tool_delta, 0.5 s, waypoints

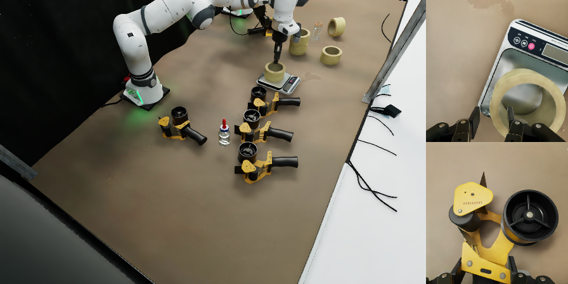R 289 807 1545, 38 91 17, 40 1 -92, 59. L 284 763 1106, -1 100 1, -21 0 -98, 41. Camera 867, -5 80 60, 100 6 0

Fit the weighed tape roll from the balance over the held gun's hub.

R500500500500500500460 L501501518500501500460
